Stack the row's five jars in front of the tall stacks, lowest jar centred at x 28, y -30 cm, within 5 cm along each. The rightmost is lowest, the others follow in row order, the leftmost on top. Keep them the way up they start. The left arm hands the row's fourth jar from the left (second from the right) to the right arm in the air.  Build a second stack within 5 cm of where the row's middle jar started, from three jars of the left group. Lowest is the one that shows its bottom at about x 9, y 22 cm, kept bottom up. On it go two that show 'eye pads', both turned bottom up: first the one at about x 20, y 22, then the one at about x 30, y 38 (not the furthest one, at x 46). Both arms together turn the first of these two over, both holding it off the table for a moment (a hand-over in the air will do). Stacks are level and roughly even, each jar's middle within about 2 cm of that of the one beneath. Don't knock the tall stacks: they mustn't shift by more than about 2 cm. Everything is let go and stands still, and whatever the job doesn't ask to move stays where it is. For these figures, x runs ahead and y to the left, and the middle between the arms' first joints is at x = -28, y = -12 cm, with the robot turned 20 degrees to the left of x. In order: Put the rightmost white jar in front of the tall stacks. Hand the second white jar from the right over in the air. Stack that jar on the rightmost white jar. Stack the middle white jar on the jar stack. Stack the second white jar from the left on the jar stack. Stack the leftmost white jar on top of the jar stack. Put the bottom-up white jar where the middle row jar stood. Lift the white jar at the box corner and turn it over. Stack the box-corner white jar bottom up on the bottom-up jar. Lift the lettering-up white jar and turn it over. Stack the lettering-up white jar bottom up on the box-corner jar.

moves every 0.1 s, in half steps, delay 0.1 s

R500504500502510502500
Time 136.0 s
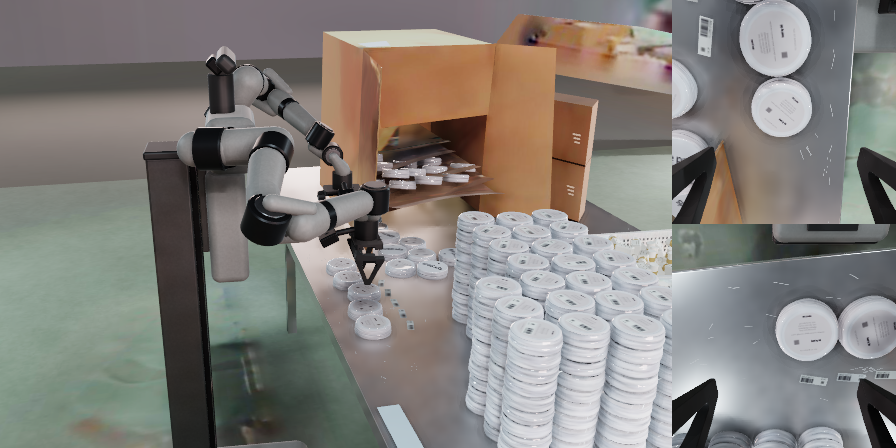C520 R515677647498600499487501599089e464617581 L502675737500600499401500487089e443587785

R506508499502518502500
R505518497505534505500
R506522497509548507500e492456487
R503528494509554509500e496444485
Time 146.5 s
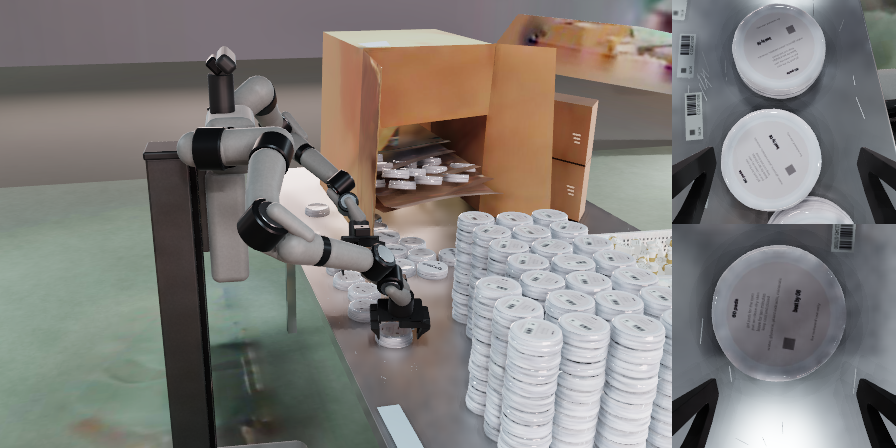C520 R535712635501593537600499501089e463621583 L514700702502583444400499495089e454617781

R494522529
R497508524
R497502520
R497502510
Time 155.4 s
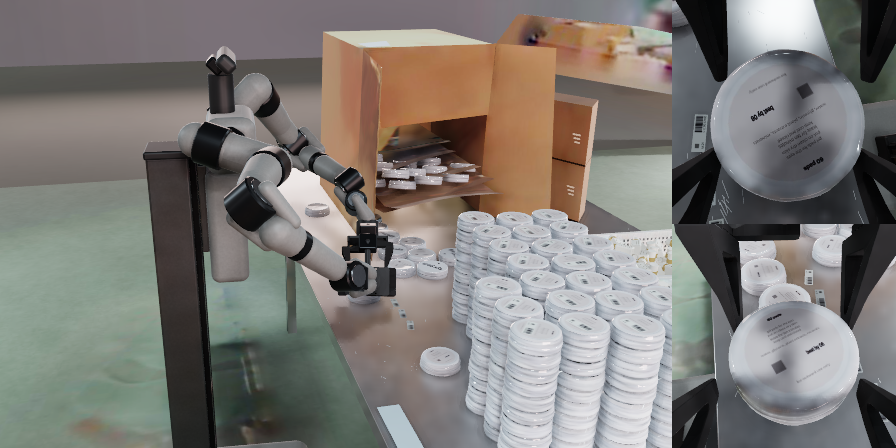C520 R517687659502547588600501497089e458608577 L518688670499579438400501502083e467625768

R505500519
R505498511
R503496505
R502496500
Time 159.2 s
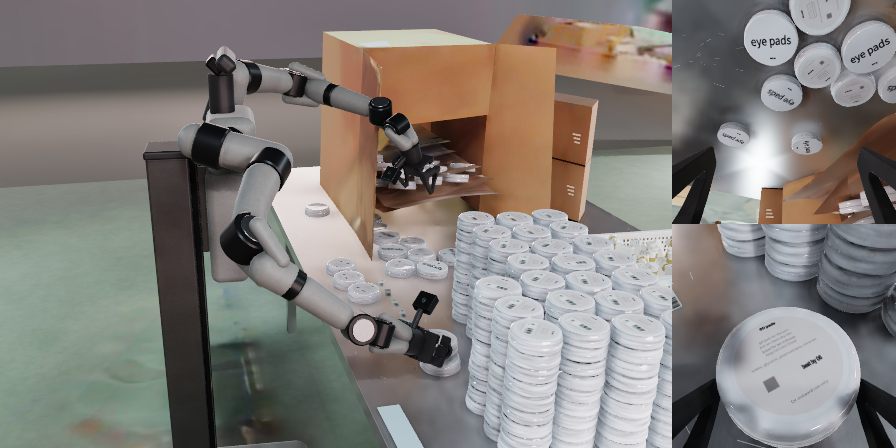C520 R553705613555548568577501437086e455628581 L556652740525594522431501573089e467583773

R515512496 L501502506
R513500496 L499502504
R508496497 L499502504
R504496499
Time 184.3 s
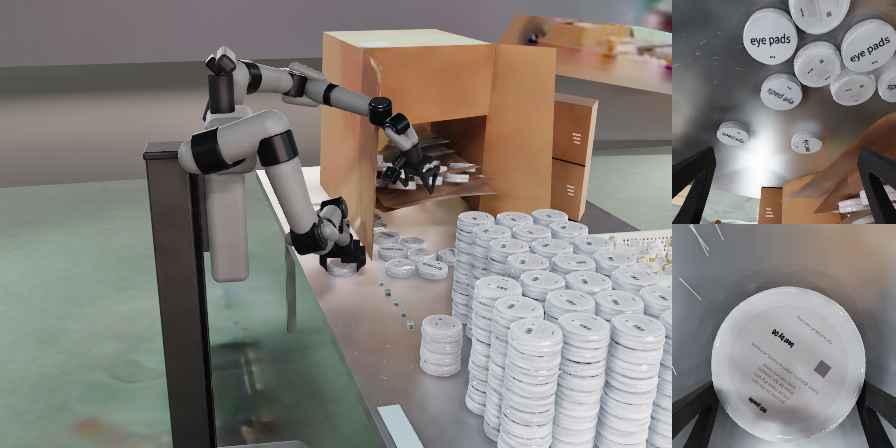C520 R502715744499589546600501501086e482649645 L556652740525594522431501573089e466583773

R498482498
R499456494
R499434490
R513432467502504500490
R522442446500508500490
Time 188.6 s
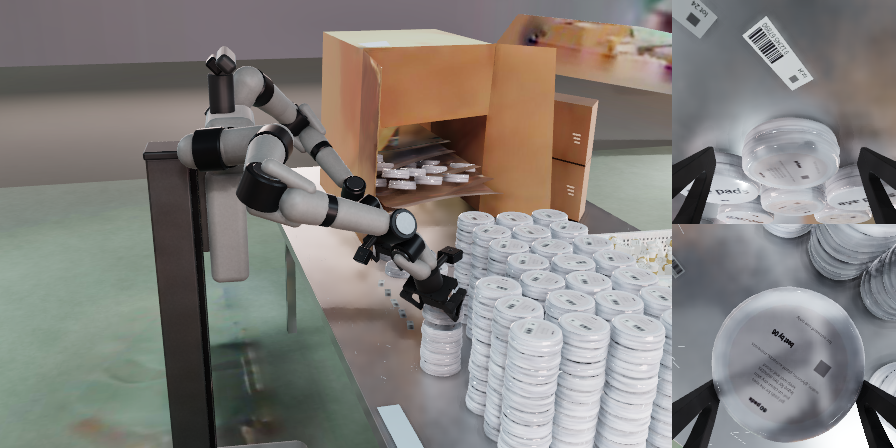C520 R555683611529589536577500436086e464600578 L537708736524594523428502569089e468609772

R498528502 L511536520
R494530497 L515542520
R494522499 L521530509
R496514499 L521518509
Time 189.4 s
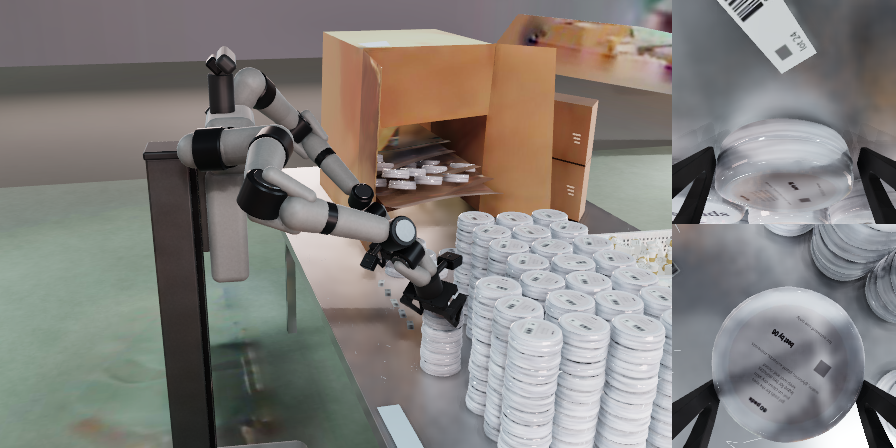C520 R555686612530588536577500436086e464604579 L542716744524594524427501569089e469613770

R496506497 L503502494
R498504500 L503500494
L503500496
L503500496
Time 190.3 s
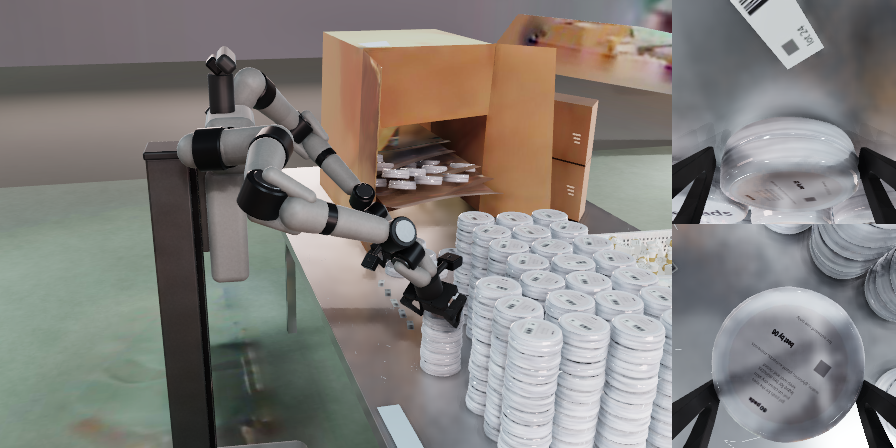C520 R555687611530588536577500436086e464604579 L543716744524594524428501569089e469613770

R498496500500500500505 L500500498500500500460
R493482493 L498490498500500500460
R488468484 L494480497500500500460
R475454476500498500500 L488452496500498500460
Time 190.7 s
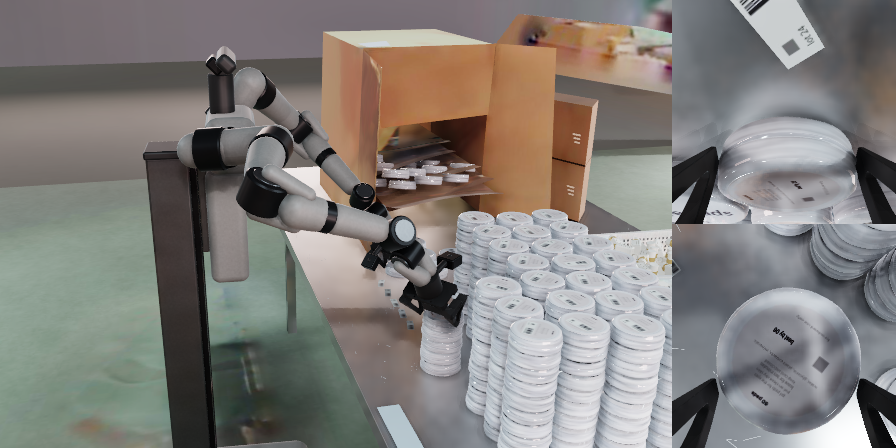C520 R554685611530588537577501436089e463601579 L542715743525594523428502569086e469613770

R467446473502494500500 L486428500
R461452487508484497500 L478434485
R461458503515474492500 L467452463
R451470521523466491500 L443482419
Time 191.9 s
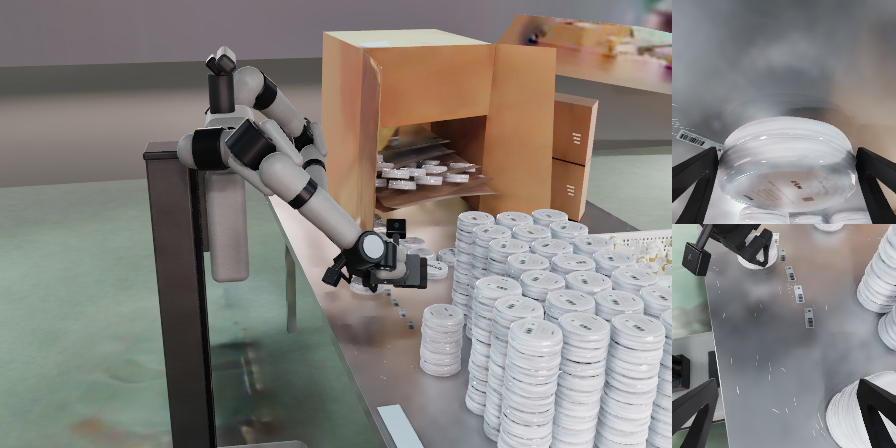C520 R529666620504559581600500495089e460581580 L516710700524594522428502569086e474619761

R494502501 L491528495
L497512494
L501502496
hold
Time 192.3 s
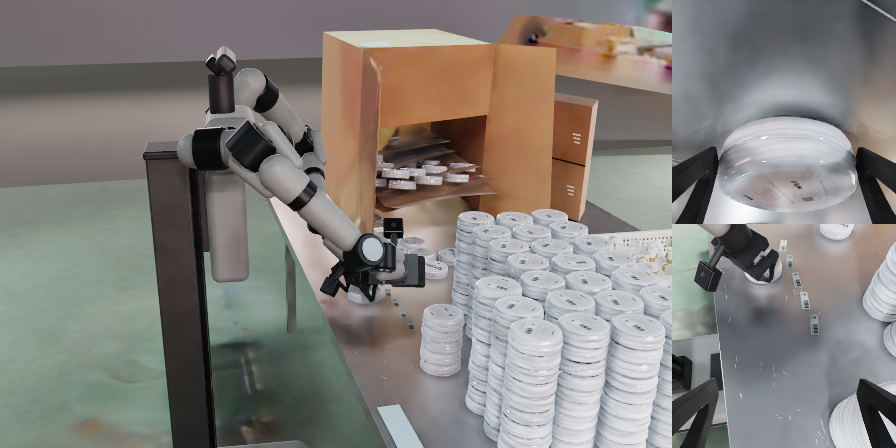C520 R528666621503558582600500497089e460581580 L514715700523594524427501569086e474622758

hold
L502496500500500498514
L498496498500502500506
L491482491500500500505
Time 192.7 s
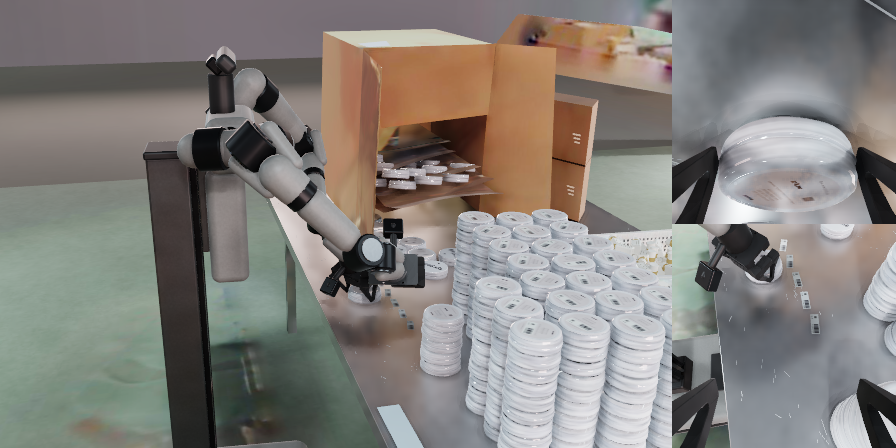C520 R528666621502558582600500497089e460581580 L514715700523594524427501569087e474622758

L486466484
L486454482
L490450486
L518462515502496500500
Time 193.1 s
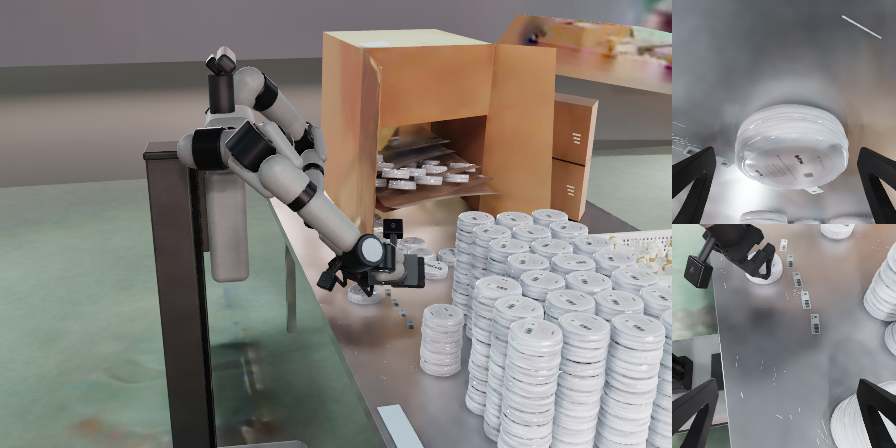C520 R528666621502558582600500497089e460581580 L512708696524594523427502569089e475620759

L545476537502492502500
L579488568504488503500
L597494584504488501500
L603496587502486500500
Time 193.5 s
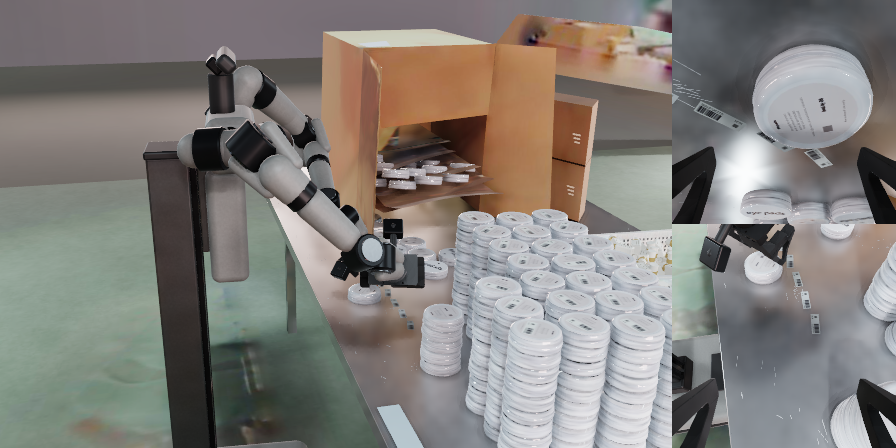C520 R528666621502558582600500497089e460581580 L524703702523594524425502566089e476616760

L599498585502486502500
L600498583502488502500
L600498581500488502500
L595510572500492500500
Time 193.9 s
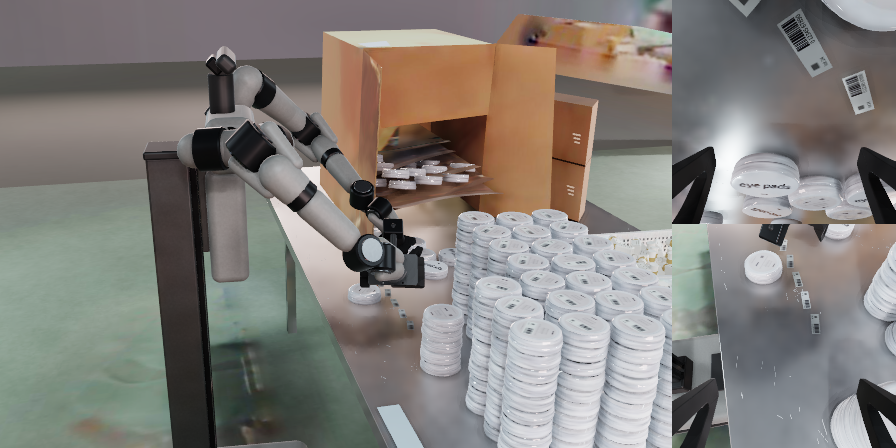C520 R528666621502558582600500497089e460581580 L545703720520594527419501558089e477614761

L587522557500496500500
L558530536
L536528519
L516516502
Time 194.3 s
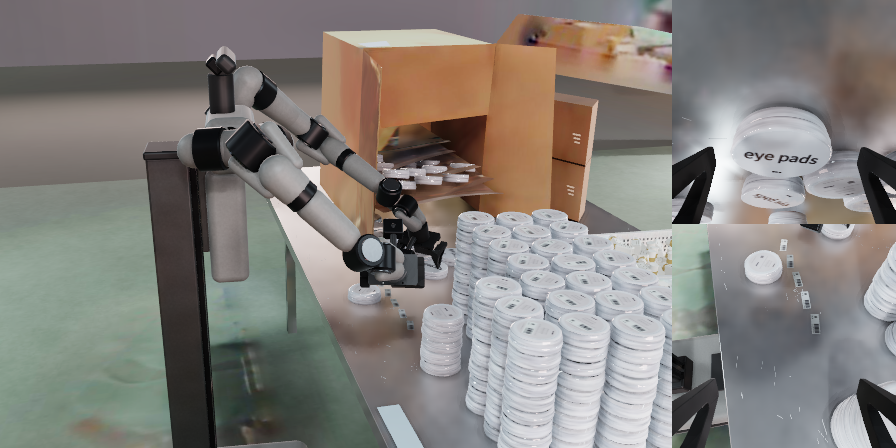C520 R528666621502558582600500497089e460581580 L561706733520594529416501555089e481615757

L505504493
hold
hold
hold
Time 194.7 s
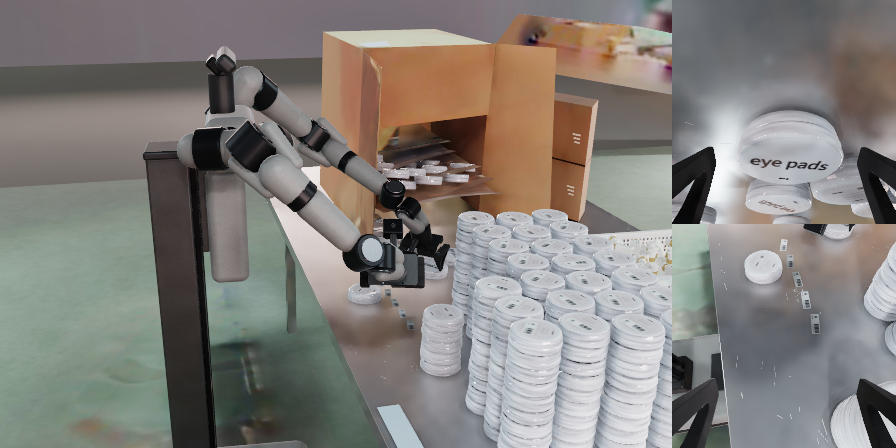C520 R528666621502558582600500497089e460581580 L563708733520594528417501555089e482617755

L498510500
L498522502
L499536508
L504542515
L509532519
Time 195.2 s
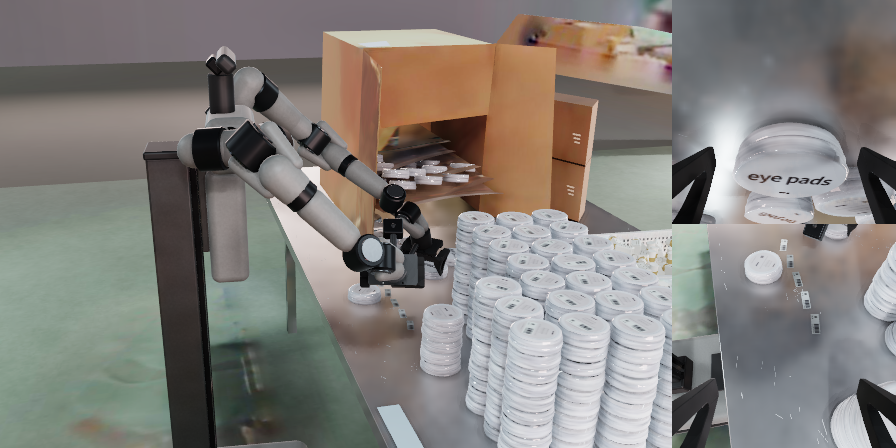C520 R528666621502558582600500497089e460581580 L563712734520594528417501556089e482619753

L511518520
L514506516
L512502516
L505500507
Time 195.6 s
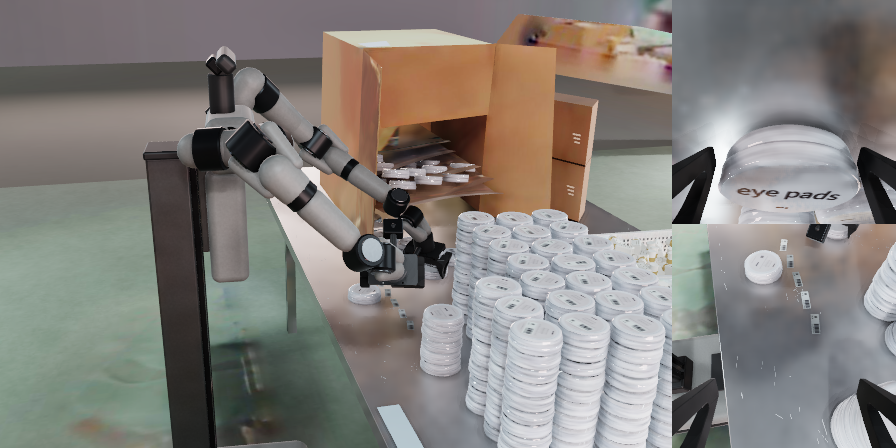C520 R528666621502558582600500497089e460581580 L566716738520594528417501555089e483621751

hold
hold
hold
L500500500500500500460
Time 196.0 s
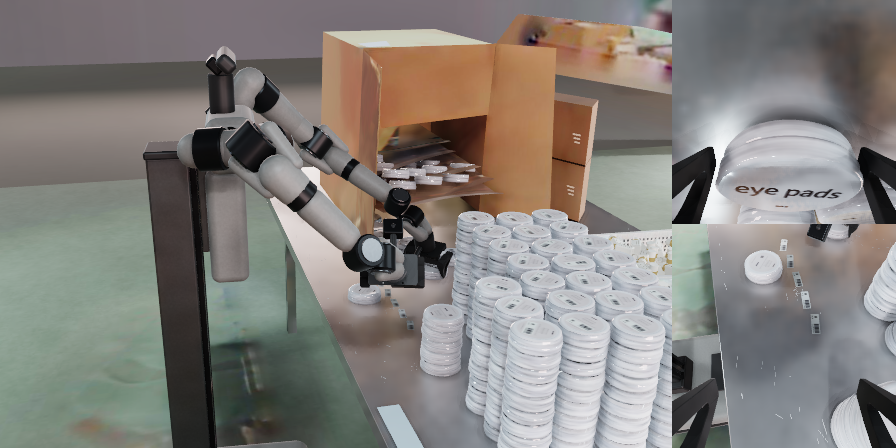C520 R528666621502558582600500497089e460581580 L566716739520594528417501555089e483621750

L500500500500500500460
L500500500500500502460
L500500500500500500460
L500500500500498500460
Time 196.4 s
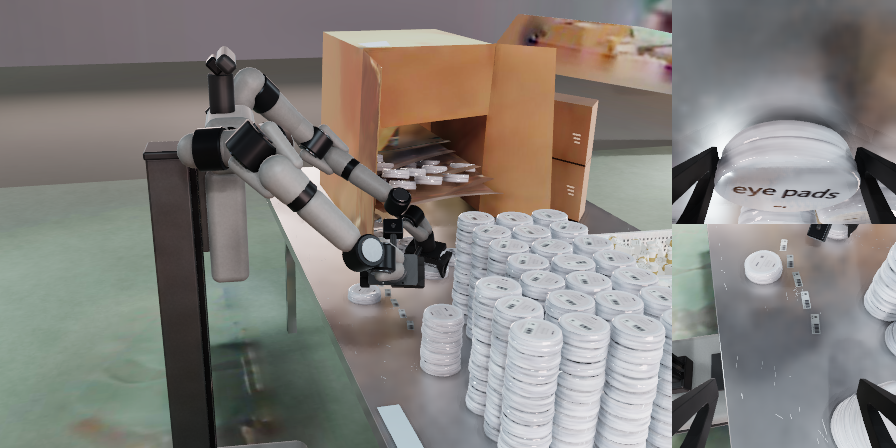C520 R528666621502558582600500497089e460581580 L566716738520594528417501555085e483621750

L498490500
L496480499
L493452493
L495424503500498500490
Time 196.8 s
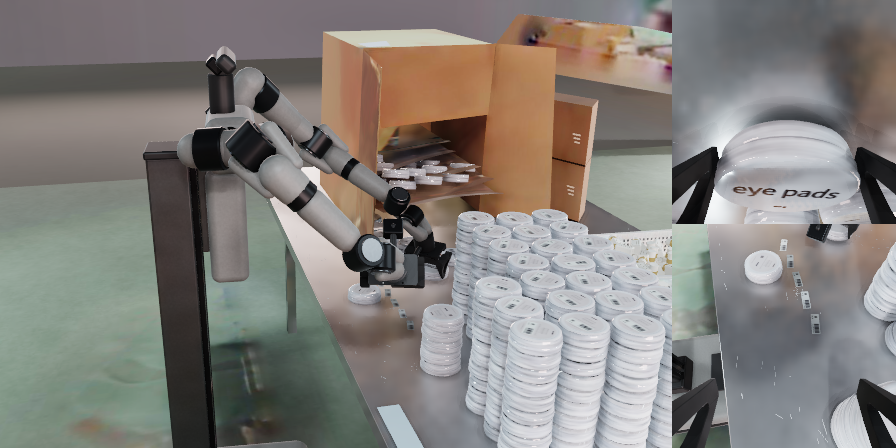C520 R528666621502558582600500497089e460581580 L565714735519595526417501556085e483619752

L489418492486494502490
L474428480473490506490
R499502508504500501500 L456446468460486513490
R496504516508500501500 L449454461449484515490
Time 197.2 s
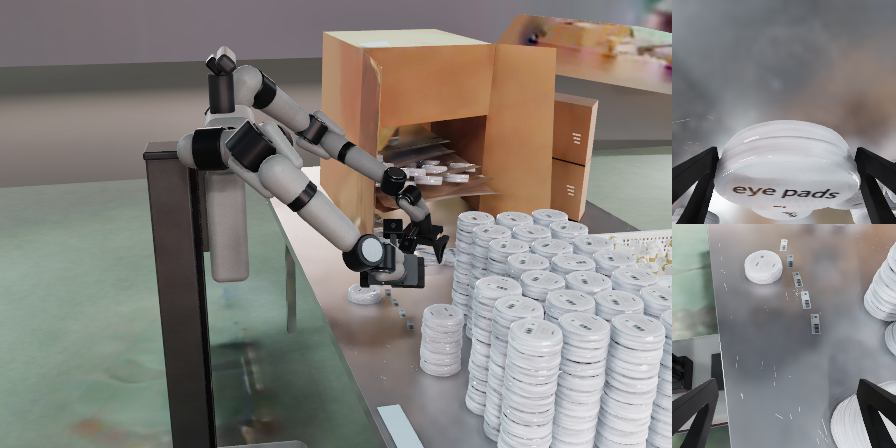C520 R528666621502558582600500497089e460582580 L561700729515598511416507553085e479613761

R492508529512498502500 L446456456445486517490
R489510539518498501500 L442460452445486517490
R487510553524498499500 L441464447443486516490
R483514562528498502500 L443460444443486516490
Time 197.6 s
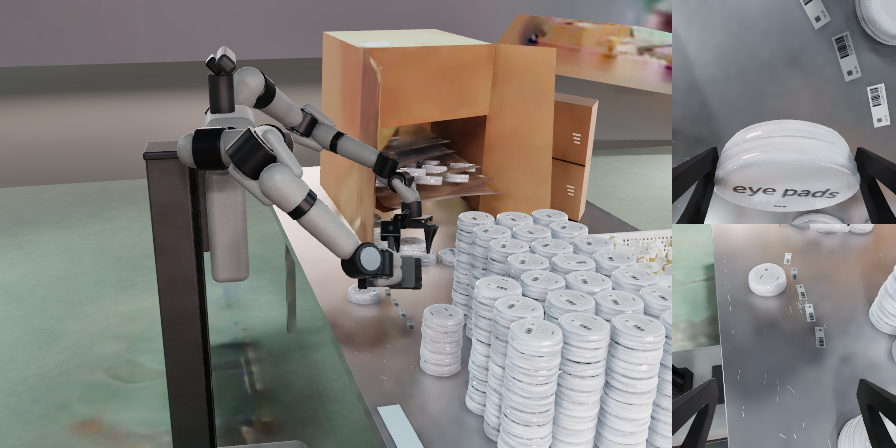C520 R526668626501551586600500499089e460586579 L550691717504596474409515540085e472611770

R482516570530498502500 L445458446443486516490
R481514578532496500500 L445460446443486514490
R479514580534496501500 L445460444443486514490
R479516578534496501500 L445460444443486516490
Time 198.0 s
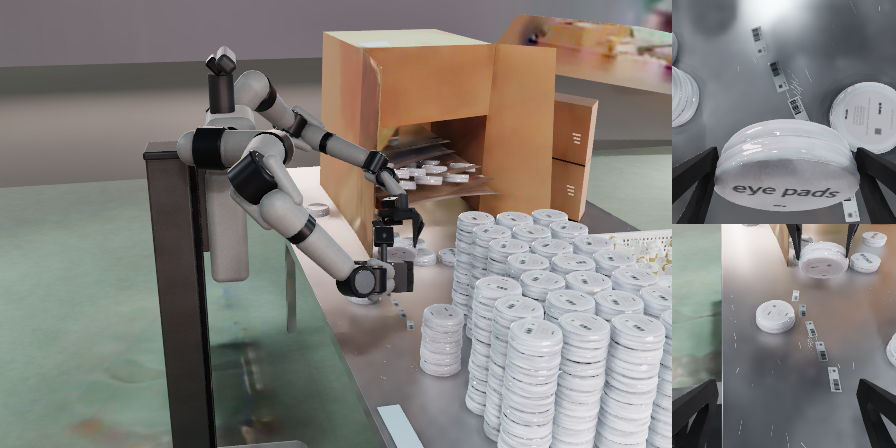C520 R523671639499533594600501500089e460597578 L538682704498578437405517524085e464614776

R479516576534496501500 L445458444443486516490
R482514574532496500500 L446456442441486516490
R484514568531496498500 L446456442441484516490
R485512565529496498500 L447458444443484516490
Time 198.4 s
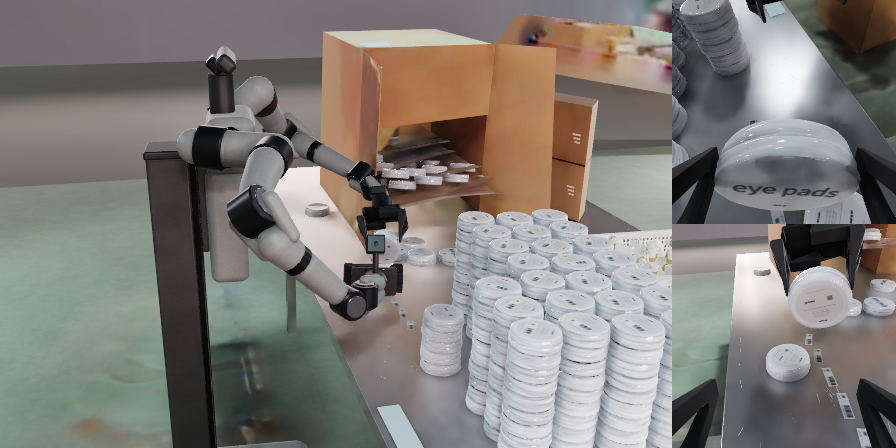C520 R518674654496510599600502504089e459614579 L527672692498545411401513509085e456619779

R486510555522498499500 L447458446445486517490
R489508547518498499500 L447460446445488517490
R494506531514498498500 L457472458458490512490
R497504524510498499500 L472480470471492508490
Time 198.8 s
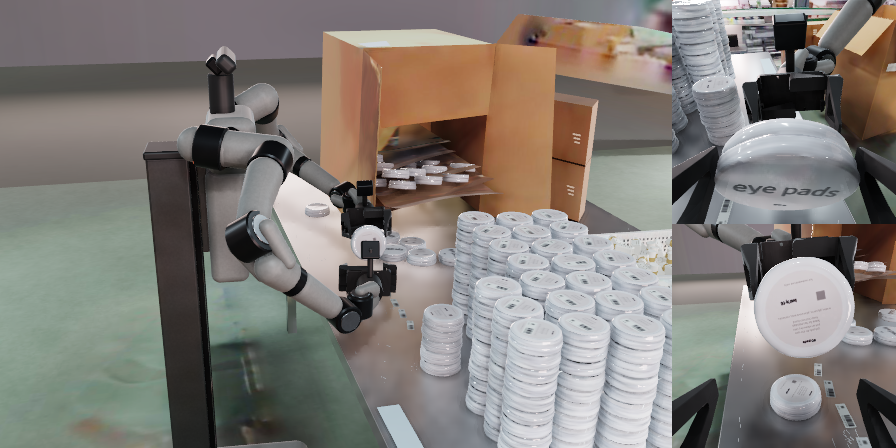C520 R515676664495495600600501505089e457627583 L517664681504509400400503496085e449627780

R498502512 L488486486485496504490
R501500506 L499488494494500501490
L502492498
L500494498
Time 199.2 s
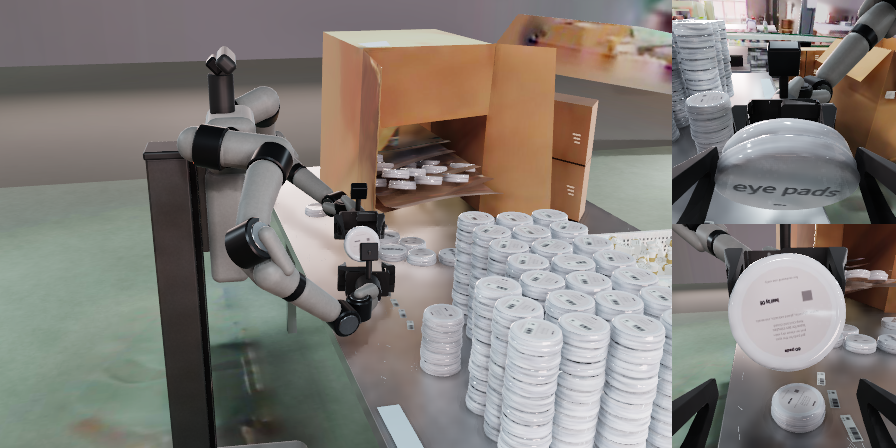C520 R515677666494491599600501506089e456630584 L514663678506501400400499494085e447630779

L502494498
L502494498
L502496500
L500498500
hold
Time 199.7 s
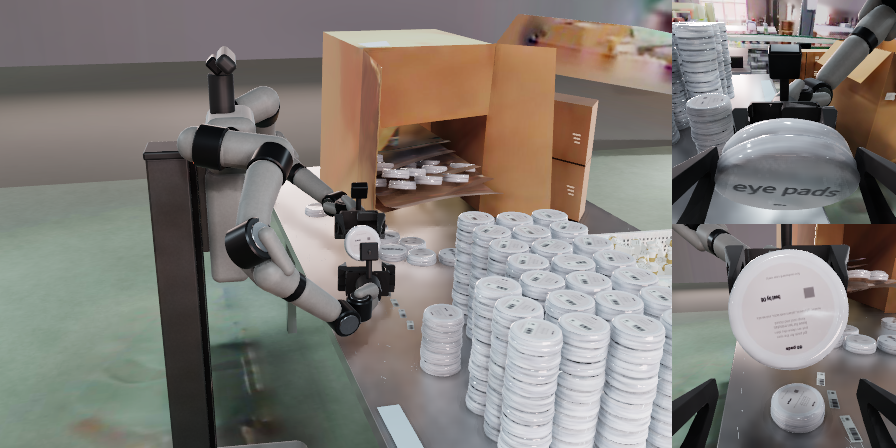C520 R515677666494491599600501506089e456631584 L515663678506500400400499494085e447630779

R500500512
R501502524
R503498539
R502494545
R500482540
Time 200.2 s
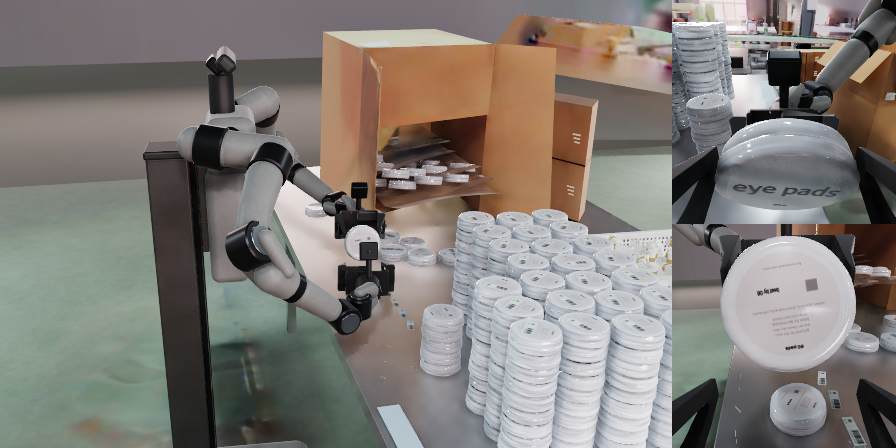C520 R515678671494493600600501506089e456633585 L515663678506500400400499494085e447630779

R500476530
R503474519
R500478512
R500490502
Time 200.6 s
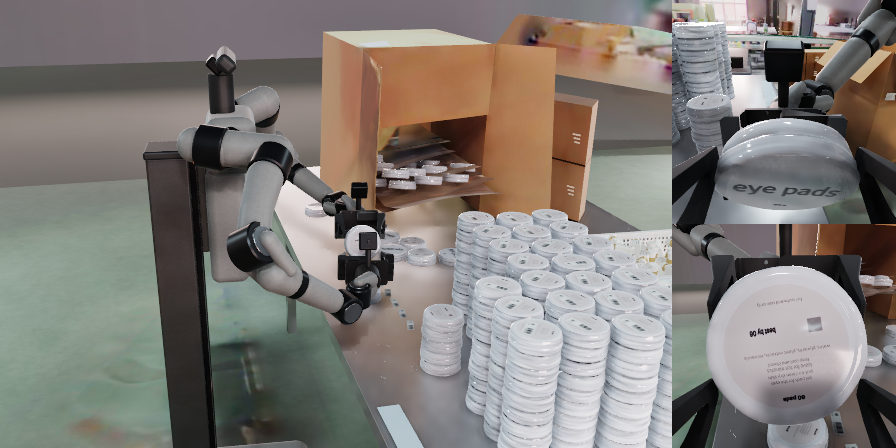C520 R515673677494491599600500506089e457633586 L515663678506500400400499494085e447630779

hold
hold
hold
R500498500500502502460
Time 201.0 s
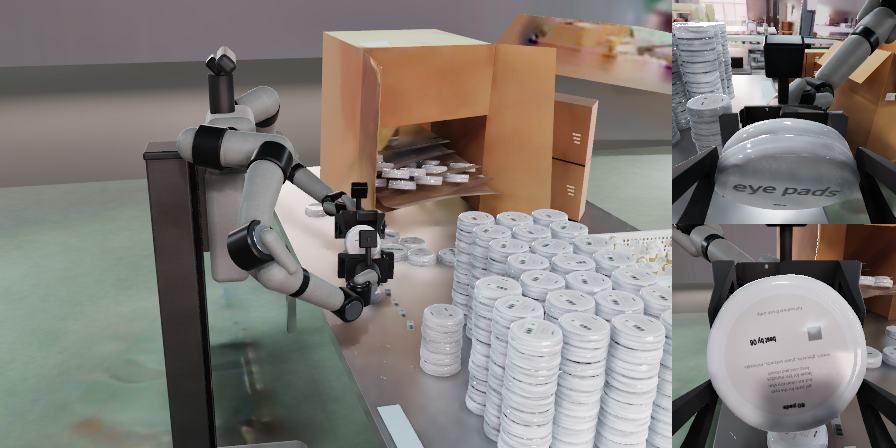C520 R515673677494491599600500506089e457632585 L515663678506500400400499494085e447630779

R502498500500500500460
R502498500500500500460
R502498500500500500460
R502500500500500500460
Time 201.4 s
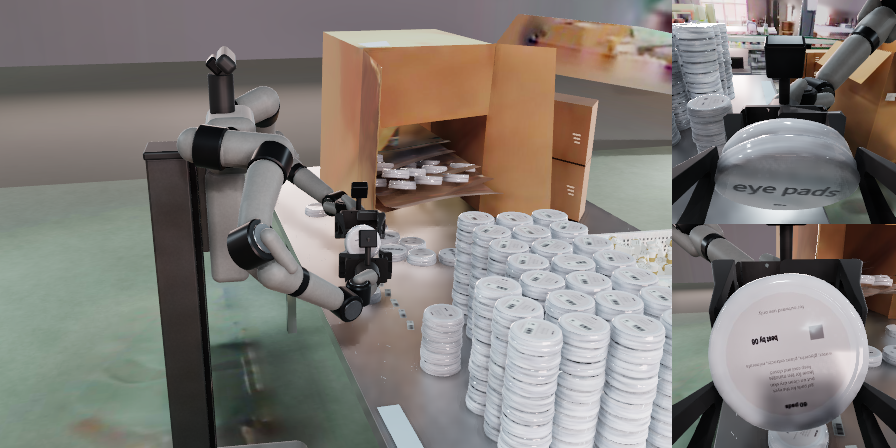C520 R515673677494491599600500506082e457632585 L515663678506500400400499494085e447630779

hold
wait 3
L500498502500500500514
L499498504500500500507
L499486520500500500506
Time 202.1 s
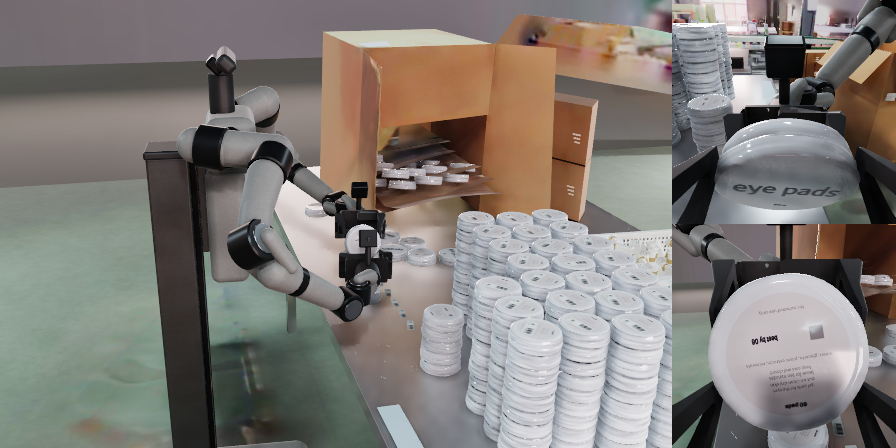C520 R515673677494492599600501506082e457631585 L515662678506500400400499494086e447629779

L497476536
L506476557504494501500
L513480566505488505500
L532500563511472510500
